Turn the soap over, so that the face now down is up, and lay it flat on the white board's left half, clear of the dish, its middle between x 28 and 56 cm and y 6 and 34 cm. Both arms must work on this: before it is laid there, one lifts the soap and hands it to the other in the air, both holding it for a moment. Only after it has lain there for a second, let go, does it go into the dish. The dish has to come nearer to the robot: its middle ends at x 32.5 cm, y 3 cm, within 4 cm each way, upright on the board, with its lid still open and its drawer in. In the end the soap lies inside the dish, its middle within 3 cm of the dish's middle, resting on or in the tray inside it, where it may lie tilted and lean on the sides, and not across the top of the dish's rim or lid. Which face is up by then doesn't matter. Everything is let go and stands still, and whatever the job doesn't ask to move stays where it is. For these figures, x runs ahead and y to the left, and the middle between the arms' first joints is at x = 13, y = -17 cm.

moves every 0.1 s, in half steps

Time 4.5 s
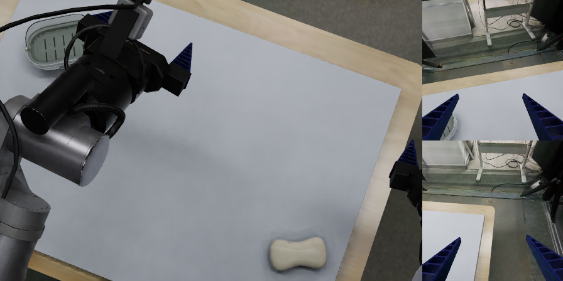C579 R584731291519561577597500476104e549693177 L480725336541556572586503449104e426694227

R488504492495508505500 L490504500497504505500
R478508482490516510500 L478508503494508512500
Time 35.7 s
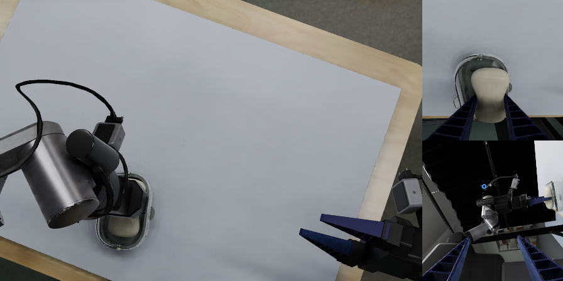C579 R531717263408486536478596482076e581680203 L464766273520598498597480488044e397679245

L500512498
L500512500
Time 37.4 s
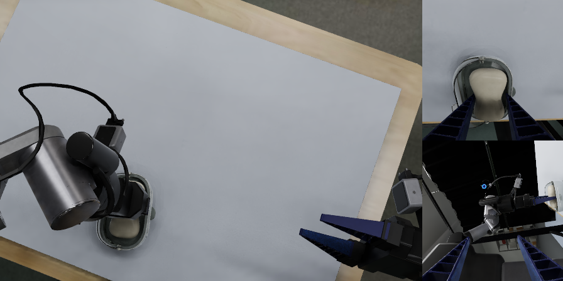C579 R531717263408486536478596482076e581680203 L464768273521598498597479488051e397679244

L492464500
L490454500498500502500
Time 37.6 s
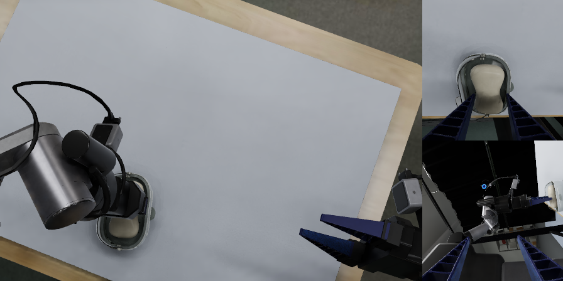C579 R531717263408486536478596482076e581680203 L463765272521598498597479488052e396678245

L492440502499500506507
L495428503502500508507
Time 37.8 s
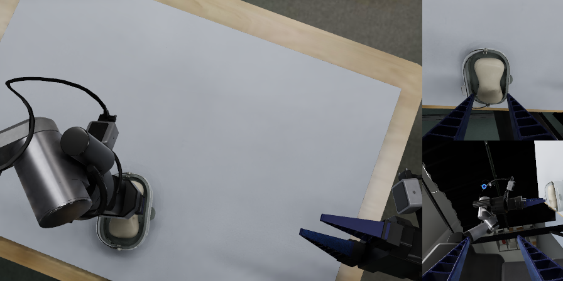C579 R531717263408486536478596482076e581680203 L462761272518598497598481489055e395676246

L499418506503500512516
L499416504504502516513
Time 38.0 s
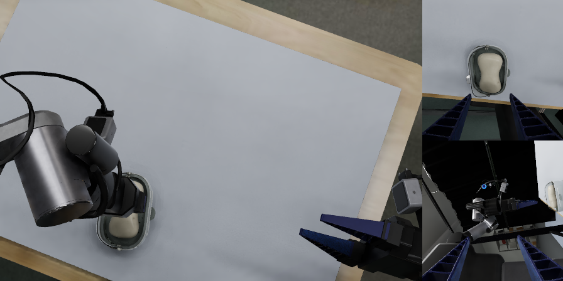C579 R531717263408486536478596482076e581680203 L461750272512599497599487490067e395675249

L506448507504502507507
L503482505
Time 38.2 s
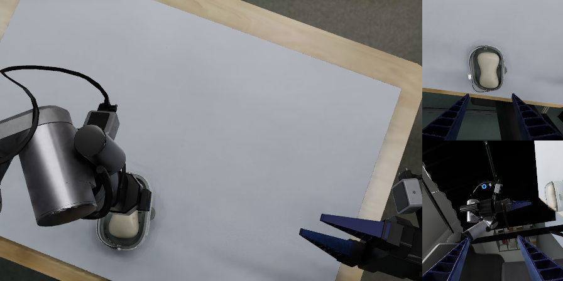C579 R531717263408486536478596482076e581680203 L462746272511599498599489489070e396675251

hold
hold
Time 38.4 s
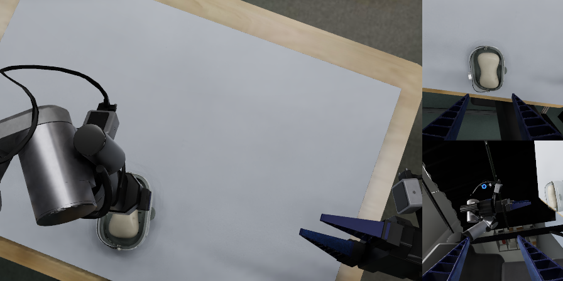C579 R531717263408486536478596482076e581680203 L462746273511599499599489489070e396675251

hold
hold
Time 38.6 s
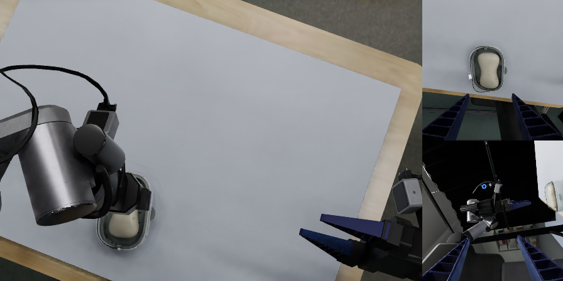C579 R531717263408486536478596482076e581680203 L462746273511599499599489489070e396675251

hold
hold
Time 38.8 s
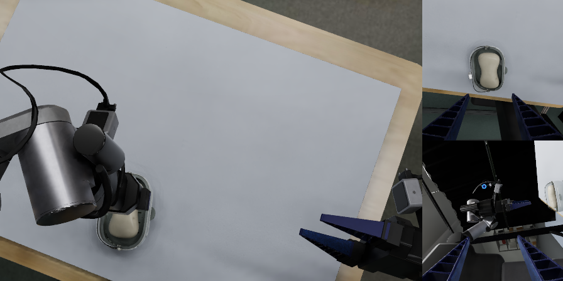C579 R531717263408486536478596482076e581680203 L462746273511599499599489489070e396675251

hold
hold
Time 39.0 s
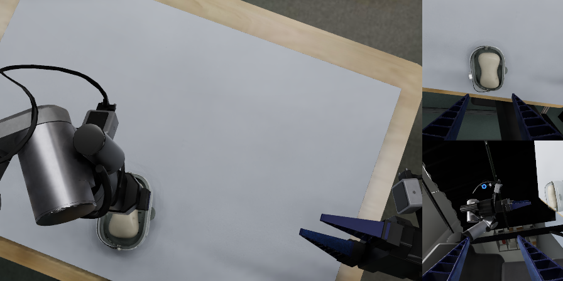C579 R531717263408486536478596482076e581680203 L462746273511599499599489489070e396675251

hold
hold
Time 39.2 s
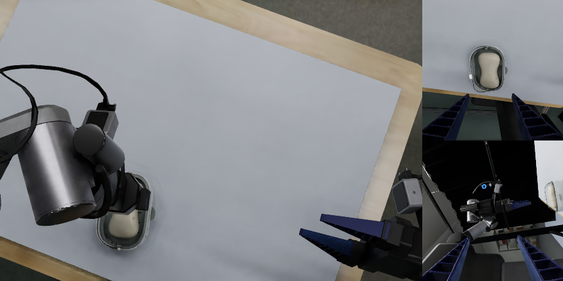C579 R531717263408486536478596482076e581680203 L462746273511599499599489489070e396675251

hold
hold
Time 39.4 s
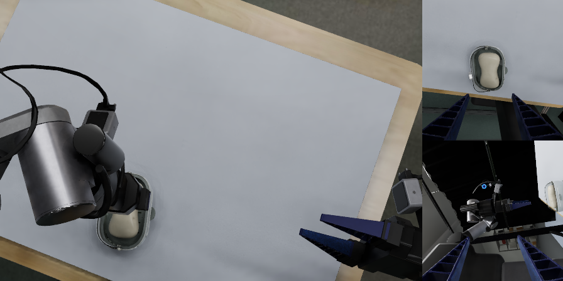C579 R531717263408486536478596482076e581680203 L462746273511599499599489489070e396675251

done
